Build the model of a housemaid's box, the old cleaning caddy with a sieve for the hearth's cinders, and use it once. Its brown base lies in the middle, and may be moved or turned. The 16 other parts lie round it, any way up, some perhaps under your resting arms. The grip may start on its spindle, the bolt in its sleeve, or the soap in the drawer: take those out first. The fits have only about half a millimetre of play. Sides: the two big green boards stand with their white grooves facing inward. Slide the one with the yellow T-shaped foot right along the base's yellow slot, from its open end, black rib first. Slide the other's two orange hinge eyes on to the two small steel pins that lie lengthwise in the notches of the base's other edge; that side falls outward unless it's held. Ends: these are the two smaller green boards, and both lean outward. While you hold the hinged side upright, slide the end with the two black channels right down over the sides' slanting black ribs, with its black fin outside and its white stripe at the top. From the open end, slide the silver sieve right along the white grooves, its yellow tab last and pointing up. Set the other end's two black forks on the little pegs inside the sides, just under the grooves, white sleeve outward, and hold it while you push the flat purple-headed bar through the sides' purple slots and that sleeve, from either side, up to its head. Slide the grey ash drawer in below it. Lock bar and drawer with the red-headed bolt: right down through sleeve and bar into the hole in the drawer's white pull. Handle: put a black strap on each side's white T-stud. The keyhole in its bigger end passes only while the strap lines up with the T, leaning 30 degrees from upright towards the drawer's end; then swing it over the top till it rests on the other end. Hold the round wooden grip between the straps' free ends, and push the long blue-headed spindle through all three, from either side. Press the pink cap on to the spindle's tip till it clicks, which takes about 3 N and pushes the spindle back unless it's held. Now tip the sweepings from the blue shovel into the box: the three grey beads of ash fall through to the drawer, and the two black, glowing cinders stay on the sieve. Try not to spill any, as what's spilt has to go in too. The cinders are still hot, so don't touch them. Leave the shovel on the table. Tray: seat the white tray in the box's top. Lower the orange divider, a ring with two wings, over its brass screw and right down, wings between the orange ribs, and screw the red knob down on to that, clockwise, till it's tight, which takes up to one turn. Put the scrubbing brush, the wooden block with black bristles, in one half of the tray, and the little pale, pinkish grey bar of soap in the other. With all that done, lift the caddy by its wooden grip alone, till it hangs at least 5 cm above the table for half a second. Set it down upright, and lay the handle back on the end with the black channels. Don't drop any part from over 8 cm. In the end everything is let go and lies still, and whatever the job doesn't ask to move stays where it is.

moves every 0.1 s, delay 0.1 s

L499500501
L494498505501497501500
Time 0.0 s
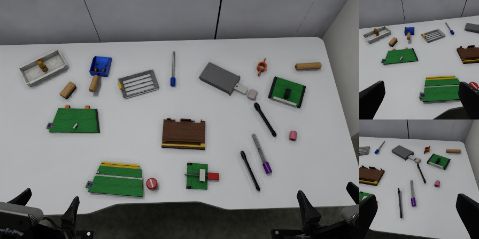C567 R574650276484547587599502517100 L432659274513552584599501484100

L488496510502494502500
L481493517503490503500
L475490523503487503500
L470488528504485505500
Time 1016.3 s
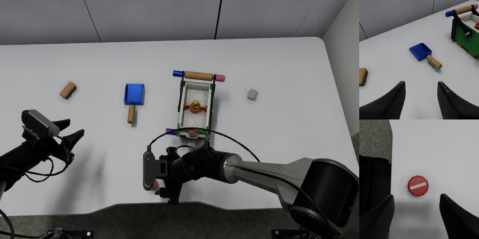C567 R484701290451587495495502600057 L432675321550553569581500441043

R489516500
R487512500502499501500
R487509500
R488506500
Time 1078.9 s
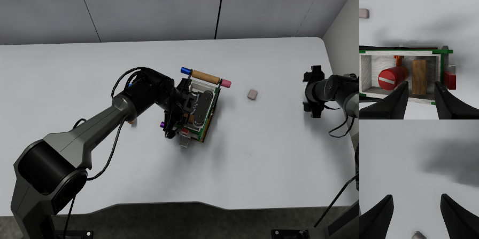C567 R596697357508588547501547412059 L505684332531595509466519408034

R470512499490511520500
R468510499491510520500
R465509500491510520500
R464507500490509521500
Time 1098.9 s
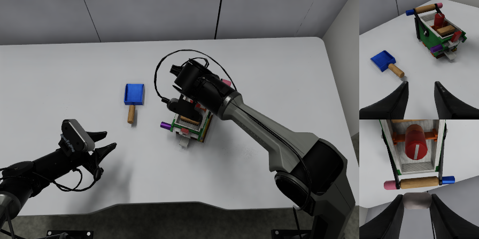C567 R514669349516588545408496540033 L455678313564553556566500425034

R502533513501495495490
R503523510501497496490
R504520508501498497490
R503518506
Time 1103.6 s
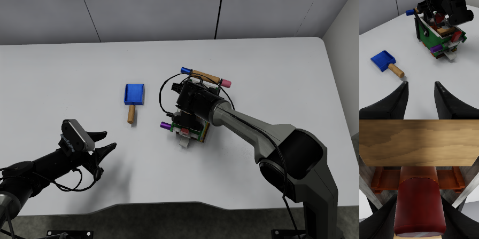C567 R515693353517587546406500534044 L455678313564553556566500425034

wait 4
R497491496
R495484491
R495477488
R494472485
R494479487
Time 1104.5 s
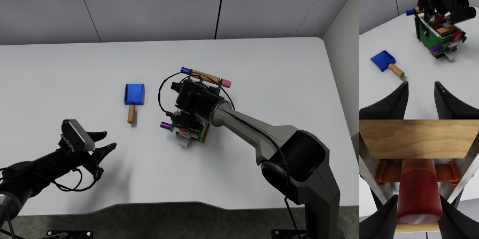C567 R515689352517587547406500534044 L455678313564553556566500425034

R495487491
R497494494
R498495496
R497495496
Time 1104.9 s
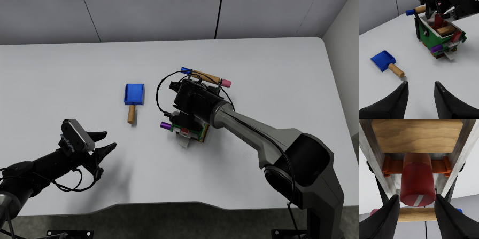C567 R514686350517587547406500534044 L455678313564553556566500425034

R497495496
R497495496
R498496496
R498496496
R498496497
R498496497
R498497497
R498497497
R498497497
R498496497
R498497497
R499497498
R499498499
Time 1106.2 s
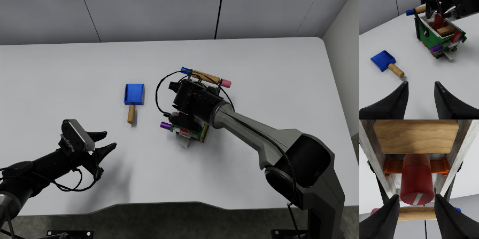C567 R513685350517587547406500534044 L455678313564553556566500425034

R499498499
R499498499
R499498498
R499498498
R499498499
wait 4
R500476500500500500505
R500453501500500500505
R503447499498505505500
R506455497495509510500
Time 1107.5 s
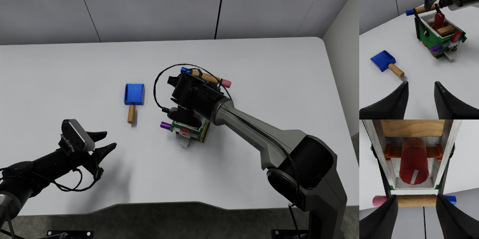C567 R513677350516587547406499534048 L455678313564553556566500425034

R508479496492512514500
R509496497490514516500
R509507499490515517500
R506509500491516517500
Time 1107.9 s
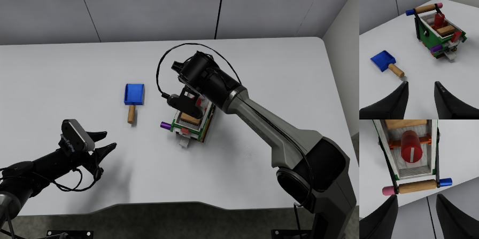C567 R514668348509592538412490546048 L455678313564553556566500425034

R505508501492517518500
R503508502493517518500
R502507503493517518500
R502506504493518518500
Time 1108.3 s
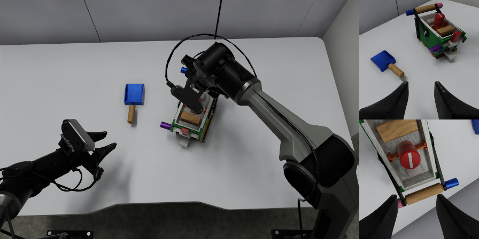C567 R516670348498596528424480562048 L455678313564553556566500425034

R502504504493518518500
R502503505493518518500
R502501506493518518500
R502500507493519518500
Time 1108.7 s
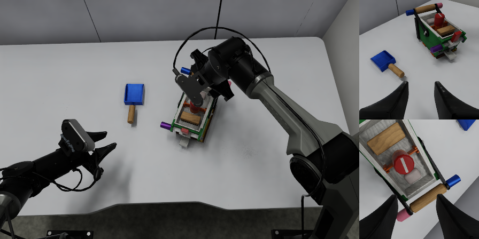C567 R516671349485596522441473576048 L455678313564553556566500425034

R502498507494519518500
R502498508494519518500
R502496509494519518500
R503495510494519518500
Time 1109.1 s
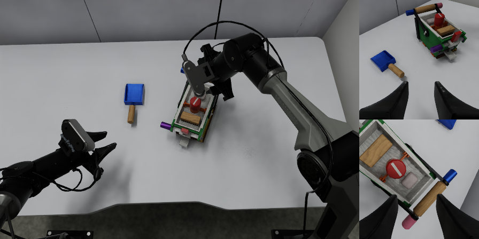C567 R516670350471594519462471588048 L455678313564553556566500425034

R503494511493519518500
R504493512493519517500
R505492513494520517500
R505491514494520517500
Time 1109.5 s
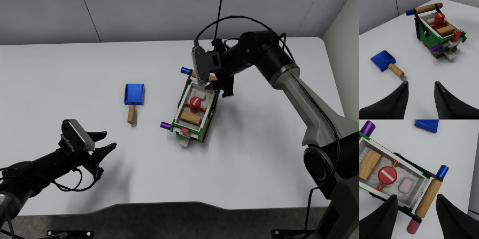C567 R517668353458589518484473595048 L455678313564553556566500425034

R506490515494520518500
R508489515494520518500
R509491516494520518500
R510492517494520518500
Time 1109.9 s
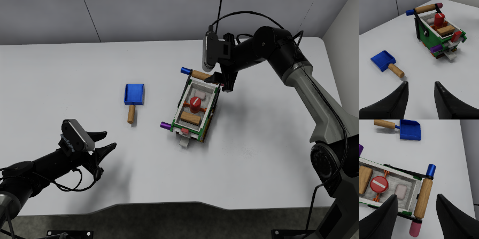C567 R519665356447582522508479598048 L455678313564553556566500425034

R509506518494519518500
R509519518494517517500
R507519514496512512500
R505523510498508506500
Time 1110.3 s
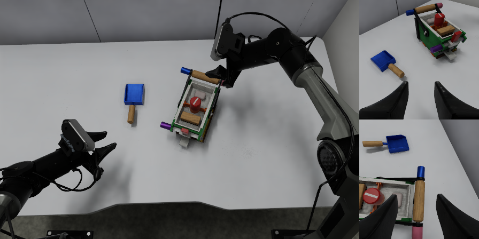C567 R521665360437572527528489595048 L455678313564553556566500425034

R504526506499505502500
R504528505499503500500
R504527504
R504523504
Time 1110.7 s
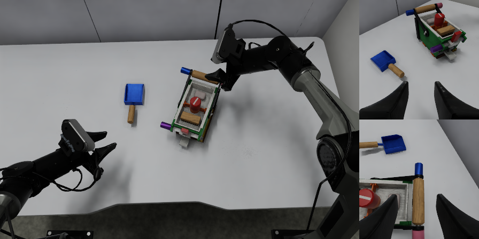C567 R521672361435571529532491594048 L455678313564553556566500425034

R505520504
R505518504500503500500
R505517504499503500500
R505517504499503500500
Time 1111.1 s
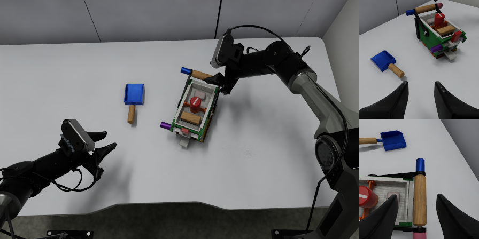C567 R521675361435570529532490594048 L455678313564553556566500425034

R505518504499503500500
R506515503499503499500
R506513503499503499500
R506510503499503499500
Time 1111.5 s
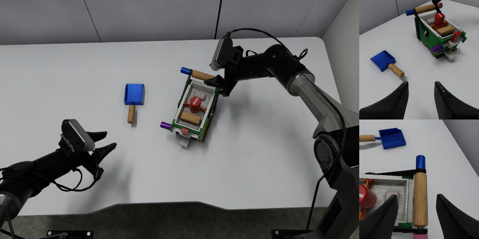C567 R521678361435570529532490594048 L455678313564553556566500425034

R505509503
R505509503
R505508503
R505508503
R505509503
R505509503
R505509503
R505509503
R505508503
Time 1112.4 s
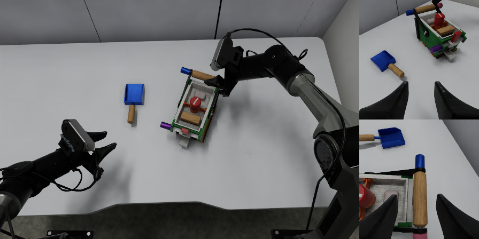C567 R521678362436571530533490594048 L455678313564553556566500425034

R504507502
R503505501
R502504501
R502503501
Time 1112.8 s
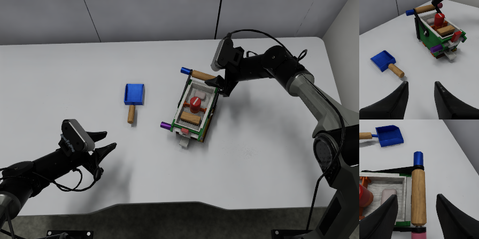C567 R522679362436571530534490594048 L455678313564553556566500425034

R502503501
R502503501
R502503501
R502503501
R502503501
R502502500
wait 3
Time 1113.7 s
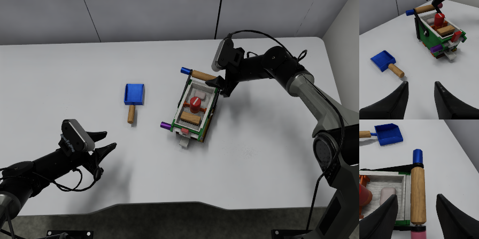C567 R522680362437571530534491594048 L455678313564553556566500425034

hold
R495504503
R492508505
R490510506
R490506505
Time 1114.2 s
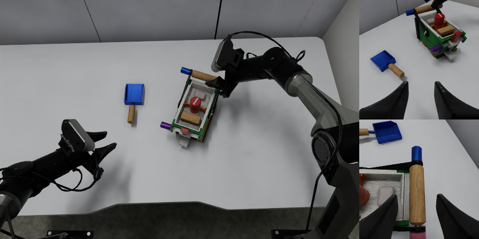C567 R522682363437572530535491593048 L455678313564553556566500425034

R489502504
R489501504
R489501504
R489502504
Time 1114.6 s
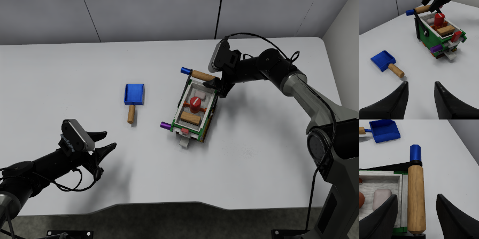C567 R521685364438572530536492593048 L455678313564553556566500425034

R488502504
R489501504
R491499503
R493498502
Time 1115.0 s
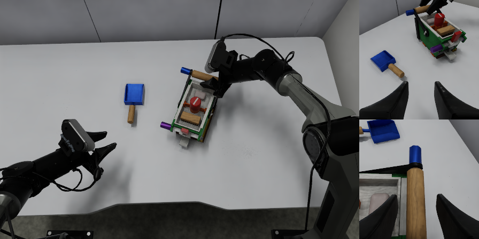C567 R519687365438572530535491593048 L455678313564553556566500425034

R494497501
R494496501
R494496501
R494496500
R494496500
R494496500
R494496500
R495496501
R495497501
R495497501
R496498500
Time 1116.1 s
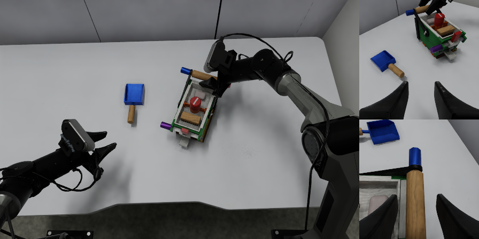C567 R518687365437572530535491593048 L455678313564553556566500425034

R496498500
R496498500
R497498500
R497498500
R497498500
R498498501
R498498500
R498498501
R498498500
R498498500
R498498500
R498499500
R498499500
R498499500
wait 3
R499499501501501501460
R499499501501501501460
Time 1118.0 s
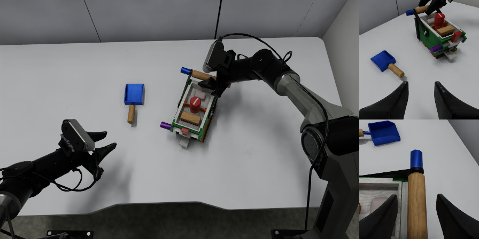C567 R517686365437571531535491593041 L455678313564553556566500425034

R500499500500500500466
R501500499500500500479
R501501499500500499479
R501501499500499499480
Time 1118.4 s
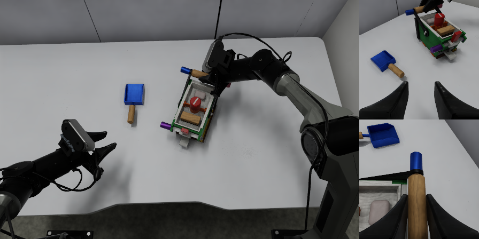C567 R517686365437571531536491593022 L455678313564553556566500425034

hold
hold
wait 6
R500491496
R498483491
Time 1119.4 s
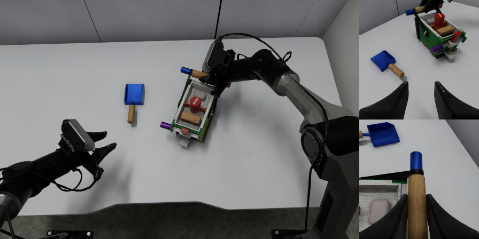C567 R517686365437571531536491593022 L455678313564553556566500425034

R496477487
R494472483
R492473480
R492475479
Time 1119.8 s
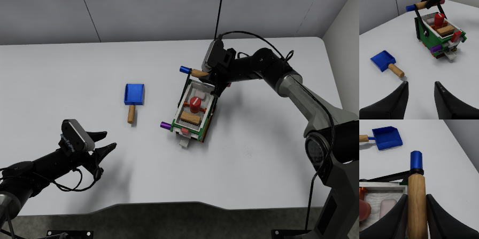C567 R516681362438572532536490593022 L455678313564553556566500425034

R491478477
R491480476
R490483474
R490485472
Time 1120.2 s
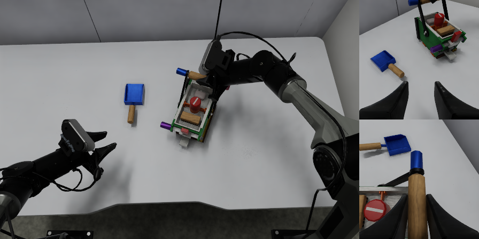C567 R514674356437571531535490593022 L455678313564553556566500425034

R490489471
R490492472
R492490477
R493487482
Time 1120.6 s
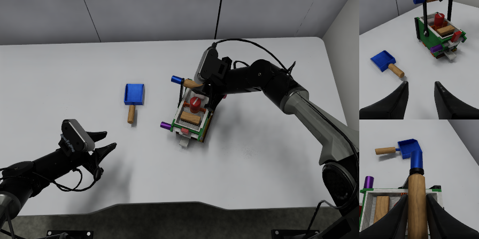C567 R510670347437571530534491593022 L455678313564553556566500425034

R497481489
R499476495
R499469498
R498462500503501503490
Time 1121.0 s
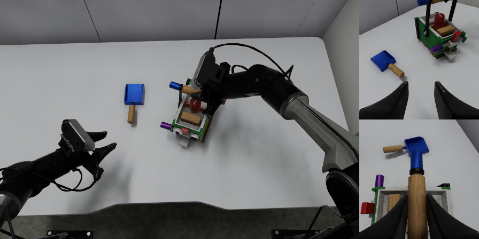C567 R510670342439575527535494594022 L455678313564553556566500425034

R498455502505501503490
R498449505507501504490
R497444506508501505490
R496438508509502507490
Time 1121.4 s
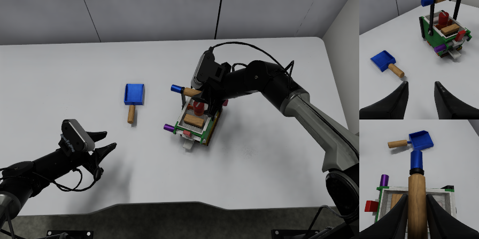C567 R511669340442578522533498594022 L455678313564553556566500425034

R494432510511503508490
R493429511512503509490
R493428511512503509490
R493428509512502509490
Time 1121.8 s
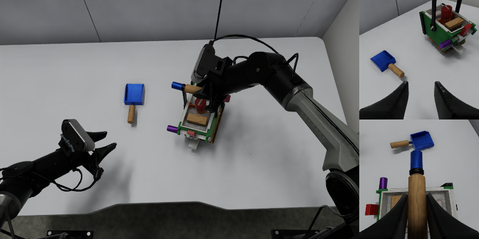C567 R511663341443580521533499594022 L455678313564553556566500425034

R493435508512502509490
R493444507512502510490
R493450506512502510490
R493452506512502509490
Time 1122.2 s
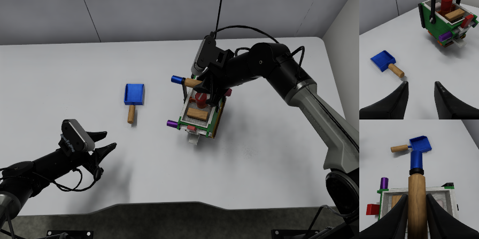C567 R511658342443580521533498594022 L455678313564553556566500425034

R493452506512503509490
R493452506512503510490
R493452506512502510490
R494452507512502510490
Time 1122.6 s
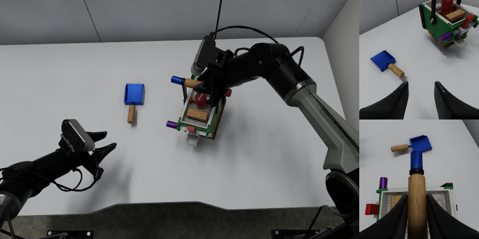C567 R511658341444580521533499594022 L455678313564553556566500425034

R493451507512502510490
R493451507512502510490
R493451507512502510490
R493451507513502510490
R493451507513502510490
R494455507512502509490
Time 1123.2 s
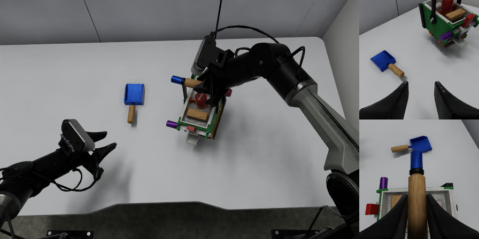C567 R511657341443579522533498594022 L455678313564553556566500425034

R494460508511502508490
R494463507510502508490
R494464507510502508490
R494464507510502508490
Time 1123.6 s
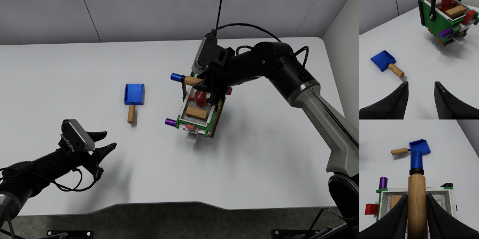C567 R511655341442579523533497594022 L455678313564553556566500425034

R494464507510502508490
R494464507510502508490
R494464507510502508490
R495468507509502507490
R496477505506501505490
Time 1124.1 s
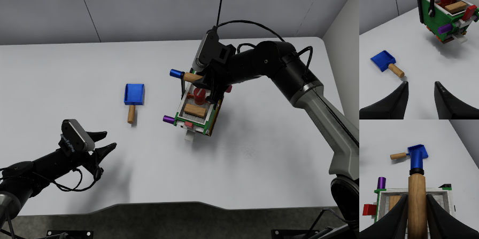C567 R510651342440575526534494594022 L455678313564553556566500425034

R498488503503501502490
R499497502
hold
hold
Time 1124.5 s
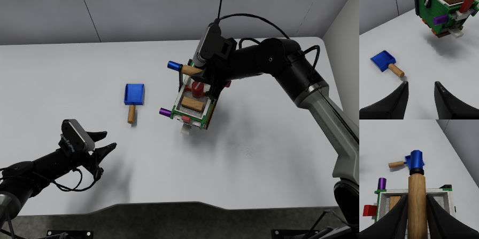C567 R509646343438572530535492593022 L455678313564553556566500425034

hold
hold
hold
hold
